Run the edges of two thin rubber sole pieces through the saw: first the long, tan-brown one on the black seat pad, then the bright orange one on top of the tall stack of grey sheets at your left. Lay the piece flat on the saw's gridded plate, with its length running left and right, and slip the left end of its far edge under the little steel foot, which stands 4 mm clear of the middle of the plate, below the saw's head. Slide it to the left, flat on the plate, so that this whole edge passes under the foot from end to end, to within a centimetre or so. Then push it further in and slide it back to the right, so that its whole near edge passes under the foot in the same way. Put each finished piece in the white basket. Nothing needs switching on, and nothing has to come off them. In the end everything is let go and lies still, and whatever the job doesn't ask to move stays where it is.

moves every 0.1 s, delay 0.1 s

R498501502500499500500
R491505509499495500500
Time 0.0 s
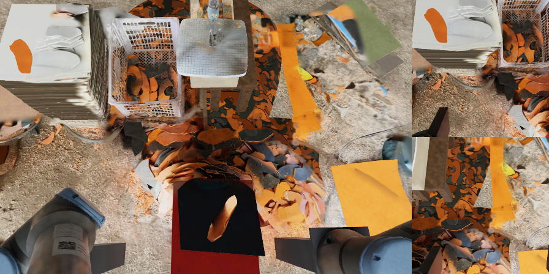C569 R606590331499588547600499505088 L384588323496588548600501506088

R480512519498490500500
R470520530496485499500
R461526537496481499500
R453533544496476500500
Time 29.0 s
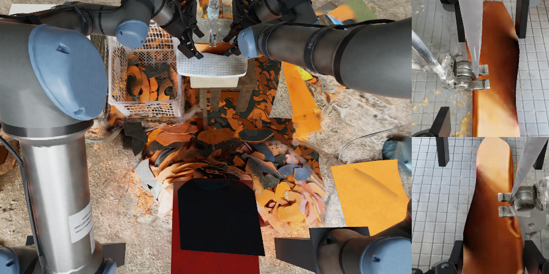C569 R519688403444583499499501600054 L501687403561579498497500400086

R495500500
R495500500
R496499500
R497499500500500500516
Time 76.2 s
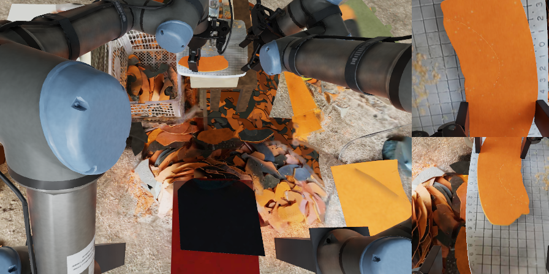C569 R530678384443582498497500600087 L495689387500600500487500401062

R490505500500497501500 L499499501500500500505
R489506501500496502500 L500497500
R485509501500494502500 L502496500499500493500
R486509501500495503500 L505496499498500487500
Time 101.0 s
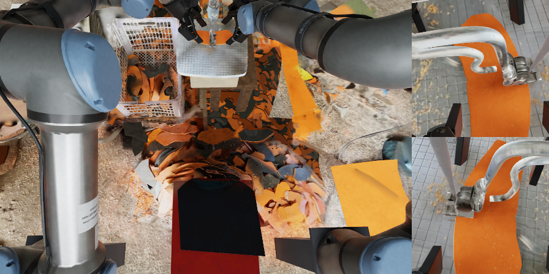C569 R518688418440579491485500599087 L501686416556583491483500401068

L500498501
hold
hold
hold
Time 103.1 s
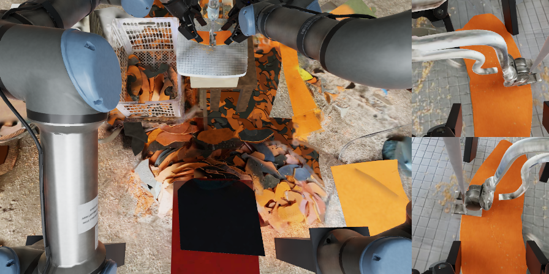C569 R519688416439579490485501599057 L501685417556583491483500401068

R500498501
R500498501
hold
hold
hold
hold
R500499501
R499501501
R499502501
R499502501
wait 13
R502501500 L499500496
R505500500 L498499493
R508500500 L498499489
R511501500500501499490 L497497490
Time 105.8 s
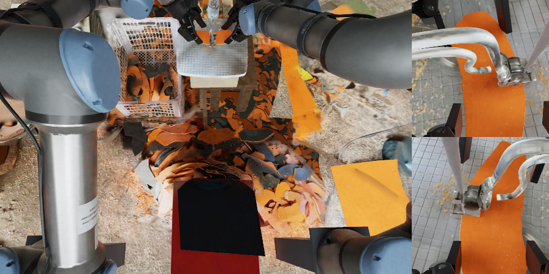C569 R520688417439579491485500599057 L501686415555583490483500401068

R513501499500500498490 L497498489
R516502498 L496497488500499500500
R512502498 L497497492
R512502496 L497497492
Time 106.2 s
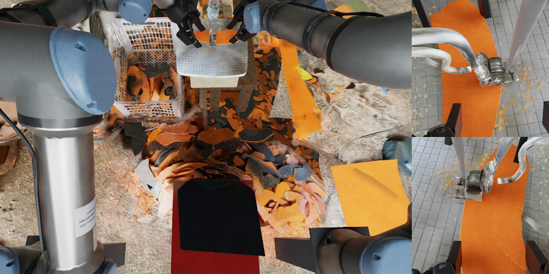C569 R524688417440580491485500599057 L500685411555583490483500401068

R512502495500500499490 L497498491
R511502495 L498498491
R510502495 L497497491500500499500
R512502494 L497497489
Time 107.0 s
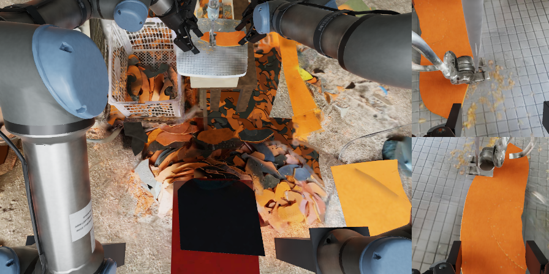C569 R532687414441581492486499599057 L498685404556582490484499401068

R510503494 L497498491
R511502493499500499490 L497497489
R510502494 L497497490
R510502494 L497497491
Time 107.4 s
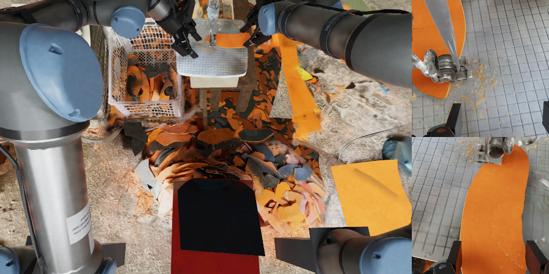C569 R536687412442581492486500599054 L497685399557582491484500401068

R512503493500500499500 L497498490500499499500
R511503493 L497498491
R509503493 L497497490
R510503492499500499500 L497497489
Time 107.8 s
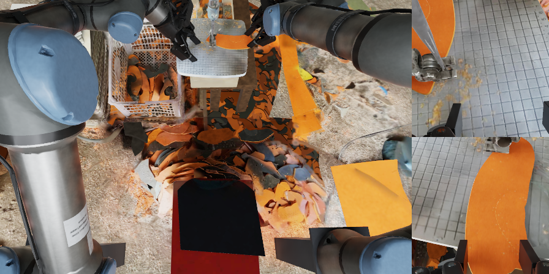C569 R540687411443582492486499599046 L496685396558581491485500401068

R509502487 L497498486
R504502484499500498500 L497498487
R499503482 L496498488
R497503482 L496497489500499499500
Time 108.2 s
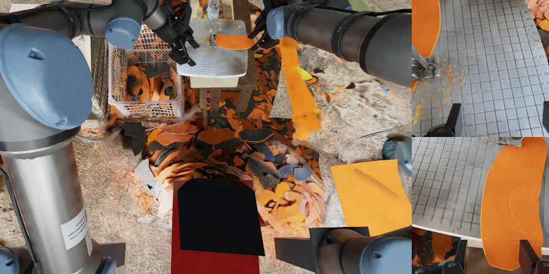C569 R542687407444582492486500599046 L495685391558581491485499401068

R496503483 L497498490
R495503483 L498498490
R493503484 L499498494
R492503484 L499498498
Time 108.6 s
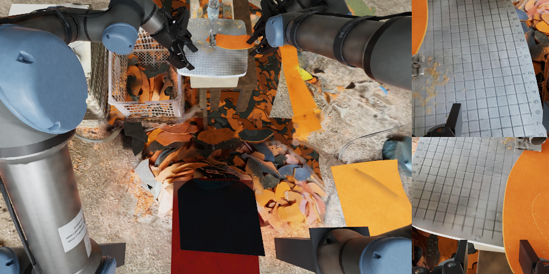C569 R541687401444583492486500599046 L494685387558581491486499401068

R490502486 L499498501
R489503486 L499498501
R488503487
R487503488
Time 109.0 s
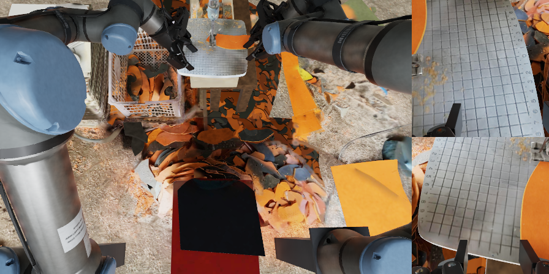C569 R537687396444583492486500599046 L494684387558581491486499401068

R486502489
R486503490
R486503490
R486503491
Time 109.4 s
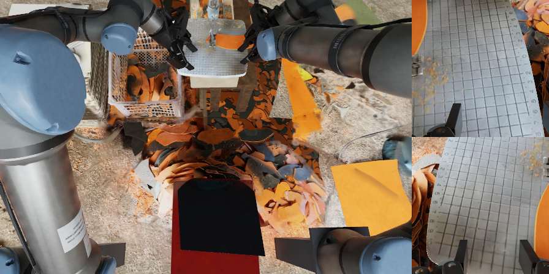C569 R532687393444583492486500599046 L494684387558581492486500401068

R485503492
R485504492
R484504493
R484504493
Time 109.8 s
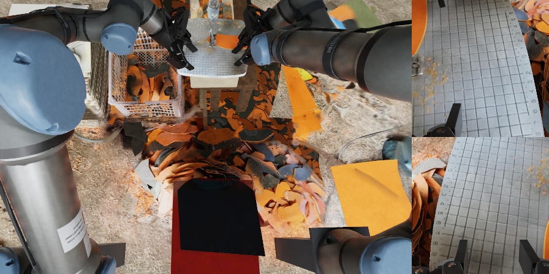C569 R527687391444583492486500599046 L494684387558581491486500401068

R484503494
R485504494
R485504494
R484505494
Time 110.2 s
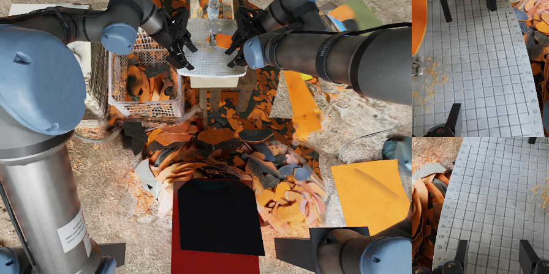C569 R521687390444583492486500599046 L494684387558581491486500401068

R484505495
R484505496
R484505497
R484506496
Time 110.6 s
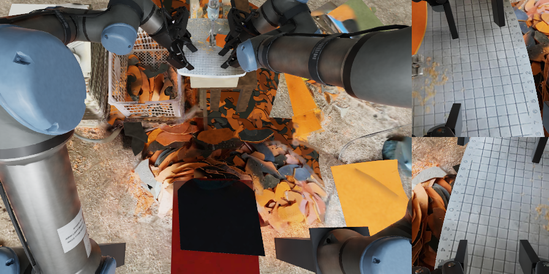C569 R515687389444583492486500599047 L494684387558581491486500401068

R490506497500499499527
R495505498500499499527
R499505498500500499526
R500505498499500500515
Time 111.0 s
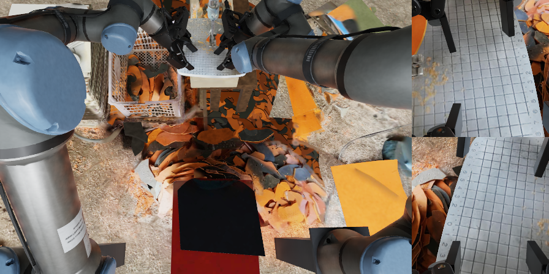C569 R512687388445583492485499599064 L494684387558581491486500401068

R500505498
R500504498
R500503499
R500502499
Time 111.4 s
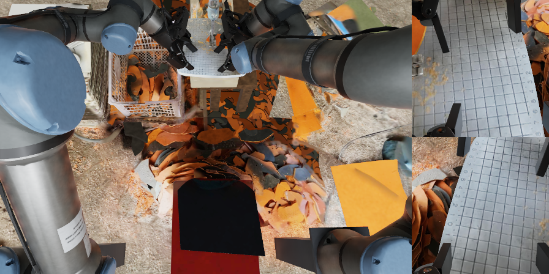C569 R512688388444583492485500599073 L494684387558581491486500401068

R500502499
hold
hold
hold
R503496499500500500514
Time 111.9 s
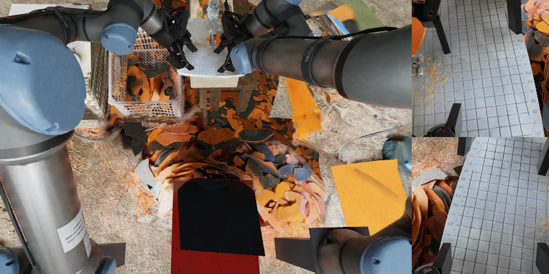C569 R512689388445583492485500599073 L494684387558581491486500401068

R507491499500500500514
R511489498500500500514
R513489499
R514492498
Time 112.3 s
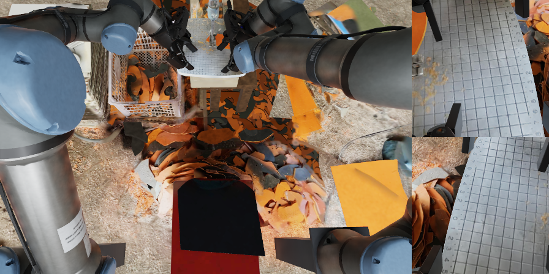C569 R515687387445583491485501599087 L494684387558581491486500401068

R515493498
R515494498
R515494498
R515493498 L501501500501500507500
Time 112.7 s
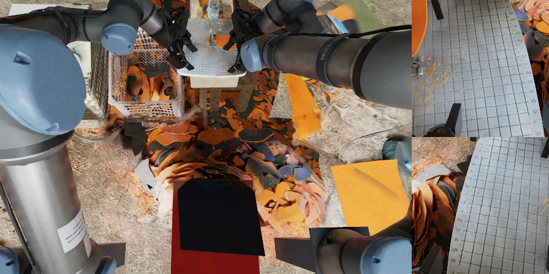C569 R520685386445583491485501599087 L494684387558581491486500401068

R514493498 L503501500502500514500
R509495499 L503501499502500513500
R508495500 L503501499502500512500
R509495500 L503501499501500512500
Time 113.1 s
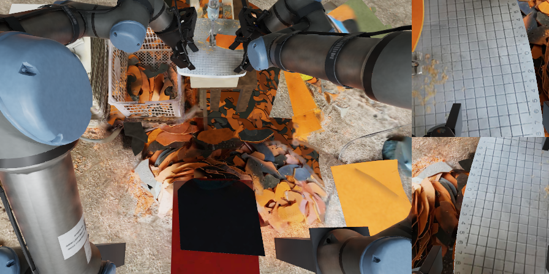C569 R524684386445583491485501599087 L494684388548588493486500401068

R510494499 L504501500502500514500
R509495499 L503501500501500513500
R508494499 L502502499501500512500
R508494500 L503502499501500511500
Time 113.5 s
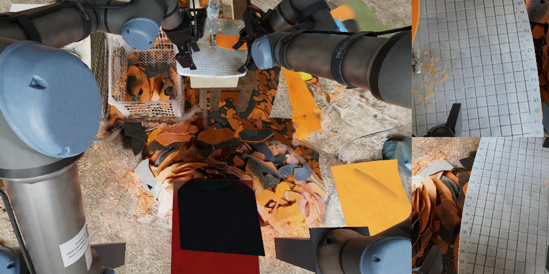C569 R527683385445583491485501599087 L495684388532595496486500401068

R506494499 L502503499501500510500
R506495500 L502503499501500509500
R505495500 L502503499501500508500
R505495500 L502503499501500507500
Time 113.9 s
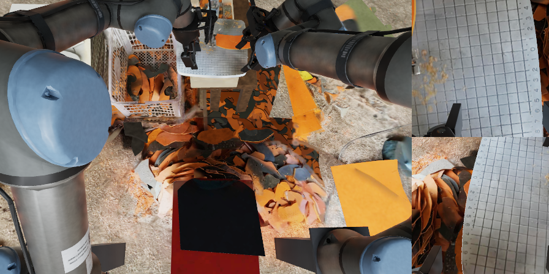C569 R530682385445583491485501599087 L496684388520598497487500401068

R504494500 L502503499500500507500
R504495500 L501503499500500506500
R504495500 L501503499500500506500
R503496500 L501503499500500504500
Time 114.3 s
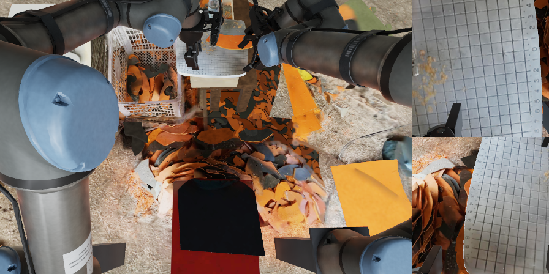C569 R531681385445583491485501599087 L496684388512599498487500401068

R502495500 L501503499500500504500
R502495500 L499503499
R502495500 L499503499500500503500
R502495500 L499503499500500503500
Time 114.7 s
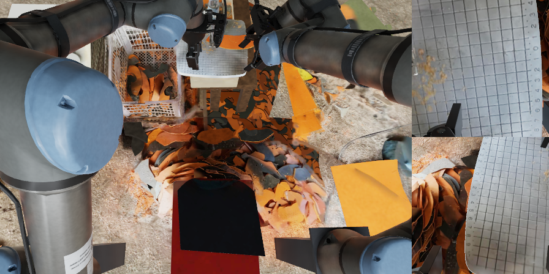C569 R532680385445583491485501599087 L496685388508600499487500401068

R502496500 L499502500500500503500
R502495500 L499502500500501503500
R502495501 L499502499
R502495501 L499503499500500503500
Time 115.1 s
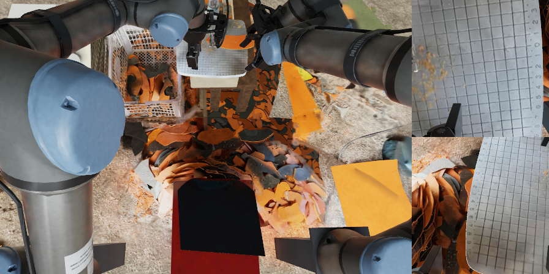C569 R532679385445583491485501599087 L495684388505600499487500401068

R502495501 L499503499500500503500
R501494501 L499503499500500503500
R501494501 L499503499500500503500
R501496501 L500503499
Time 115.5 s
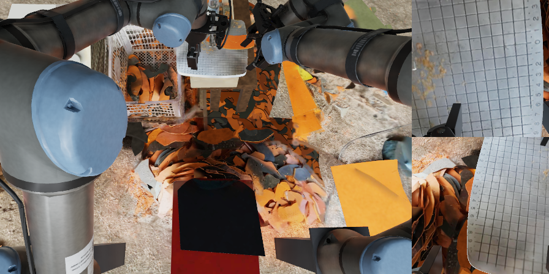C569 R533678384445583491485501599087 L495685388501600500486500401068

R501496501 L500502499
R500497501 L501502499
R500497501 L500502499
R500498501 L500502499
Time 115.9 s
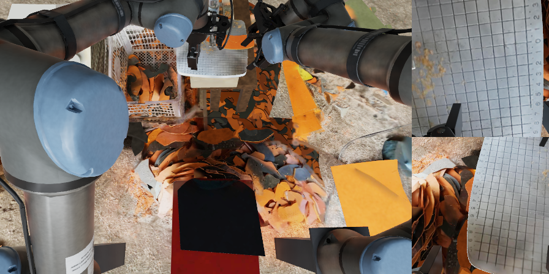C569 R533678384445583491485501599087 L495685388500600500487500401068

hold
hold
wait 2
R499500503500502500500
R497501506500504500500
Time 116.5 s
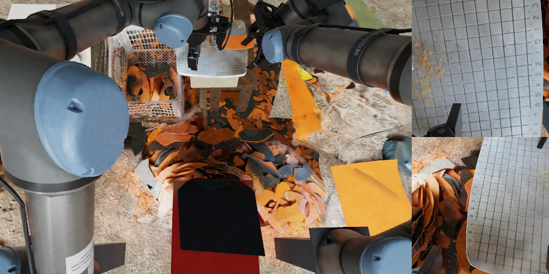C569 R533677385445583492485500599087 L495685388500600500487500401068

R496502510500505500500
R496505510500505500500
R496505511500506501500
R495505511500506501500
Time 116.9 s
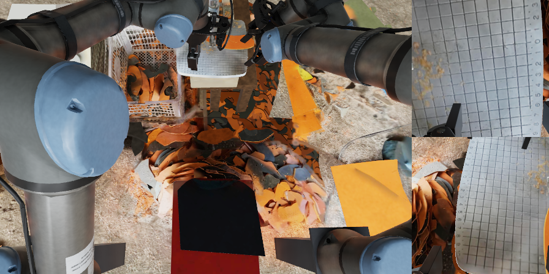C569 R532677388444583495491500600087 L495685388500600500487500401068

R495506512500507501500
R495506512500507501500
R494506513500507501500
R494507513500507500500
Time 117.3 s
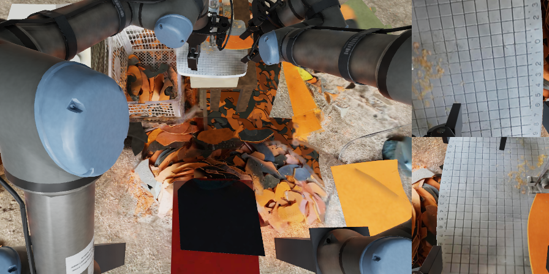C569 R530678393442582501500499600087 L495685388500600500487500401068

R494507514500507500500
R494508514499508500500
R494507515499508501500
R494508514500508501500
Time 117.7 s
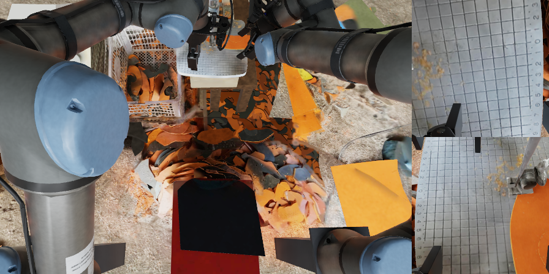C569 R529680397442581505508499600087 L495685388500600500487500401068

R496506509500505501500
R496507509500505500500
R495507511500506500500
R496507508500505500500
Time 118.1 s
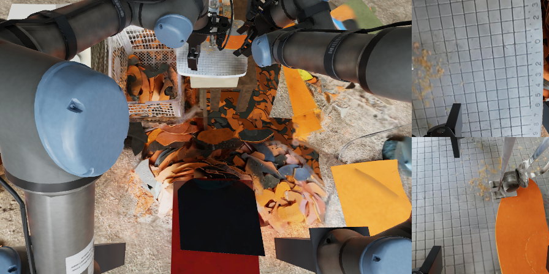C569 R527681402442580511517499598087 L495685388500600500487500401068

R496506508500505501500
R496507509499505501500
R497507509499505501500
R497507508500504500500
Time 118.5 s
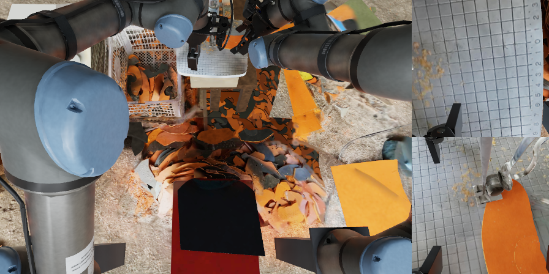C569 R525683406442580515524500597087 L495685388500600500487500401068

R497506508500504500500
R496507508500505500500
R496507507500504500500
R497507506500504500500
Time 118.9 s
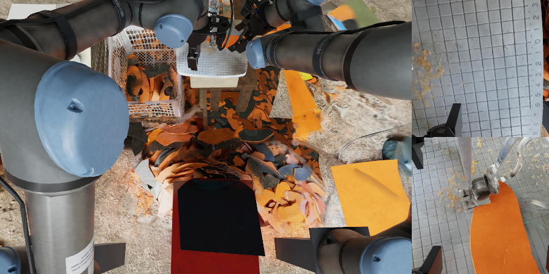C569 R524684409442579518529500596087 L495685388500600500487500401068

R498507506499504500500
R498505505499503500500
R498505504500502500500
R497505504500502500500
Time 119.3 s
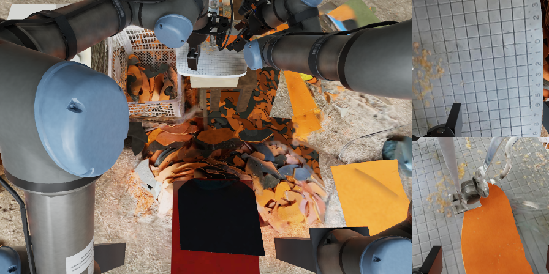C569 R524685411443579520533500594087 L495685388500600500487500401068

R498506504500503500500
R498506504
R499505503500502500500
R498504503
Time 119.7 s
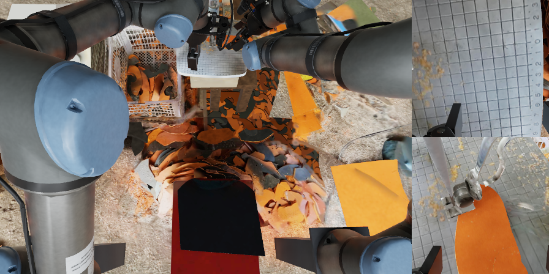C569 R523686413443579522536500593087 L495685388500600500487500401068

R498504502500502500500
R498505502
R499505502500502500500
R499506502
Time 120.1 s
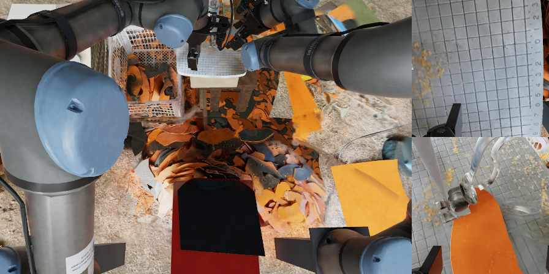C569 R523687414443579524538499593087 L495685388500600500487500401068

R499504502499502500500
R499504501
R499504499
R499504498
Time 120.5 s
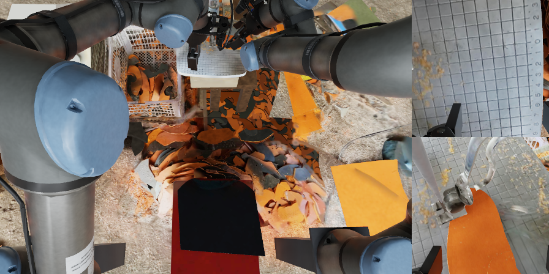C569 R522687415444579524539500592087 L495685388500600500487500401068

R498504497
R499503496
R499503497
R500502497
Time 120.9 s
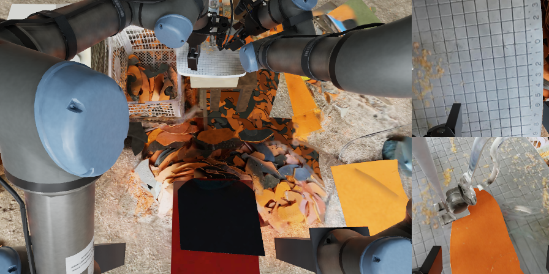C569 R522688414444579524539500592087 L495685388500600500487500401068

R499501498
R499501497
R499500498
hold
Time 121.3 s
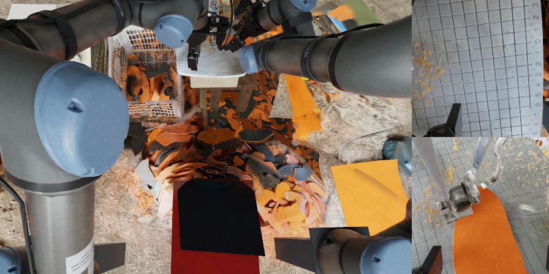C569 R522688413444579524539500592087 L495685388500600500487500401068

hold
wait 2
R504499500500496500500
R508497501500493500500
R512496502500489501500
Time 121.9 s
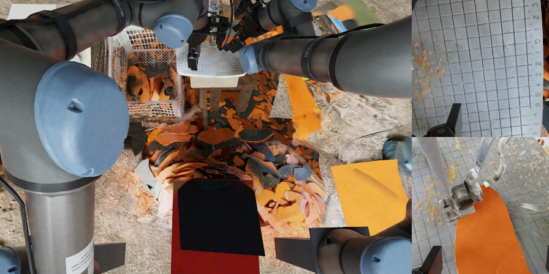C569 R522688413443579522537500593087 L495685388500600500487500401068

R513496502500488501500
R514497503501487500500
R513500502500488500500
R510501502500490500500
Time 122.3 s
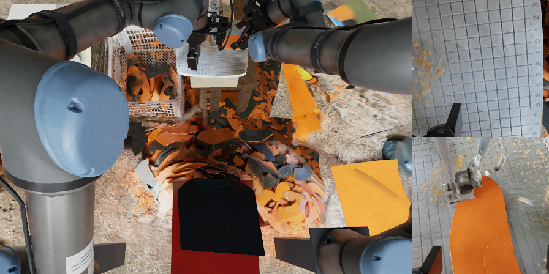C569 R527687413440579514522500597087 L495685388500600500487500401068

R509501501499491500500
R509502501500491500500
R510502501500492500500
R508503501500494500500
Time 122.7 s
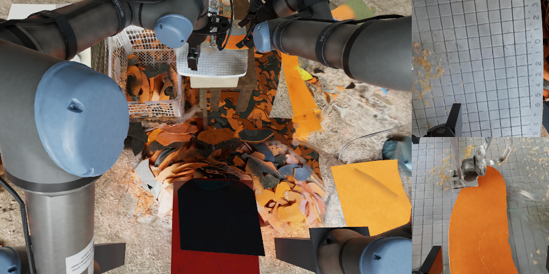C569 R530686414439579507511500599087 L495685388500600500487500401068

R507503501500494500500
R506503501500494500500
R506503501500494500500
R505503501499495500500
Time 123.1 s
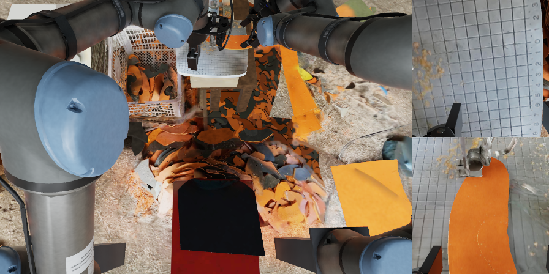C569 R533687414439579502503500600087 L495685388500600500487500401068

R505504501499495500500
R504503501
R504503500500498500500
R504503500500498500500
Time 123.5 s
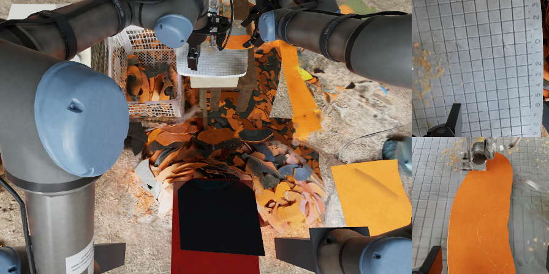C569 R534687414439579498497500600087 L495685388500600500487500401068

R504503500500497500500
R503503501500497500500
R503503501500497500500
R503503501
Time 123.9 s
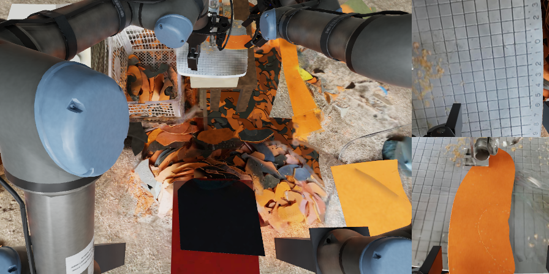C569 R535687414439579497494500600087 L495685388500600500487500401068

R503503500499498500500
R502502499
R501502498
R501502498
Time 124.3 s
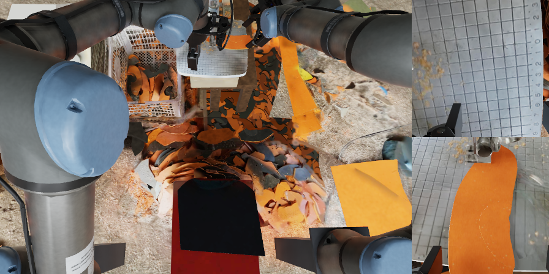C569 R536688414439579495492500600087 L495685388500600500487500401068

R501502497
hold
hold
R500500498
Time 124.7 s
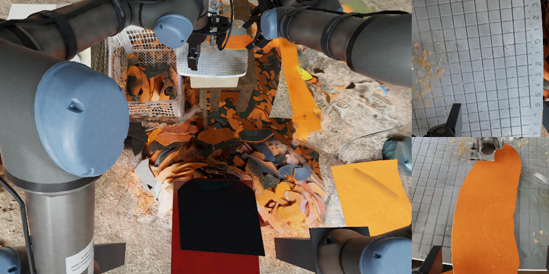C569 R536688413439579495492500600087 L495685388500600500487500401068

R500500497
R500500498
hold
hold
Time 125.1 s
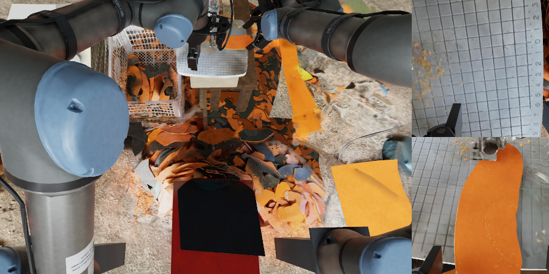C569 R536688413439579495492500600087 L495685388500600500487500401068

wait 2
R500500499500499500491
R500500498500499500491
R500500497500500500492
R500500497
R500501497
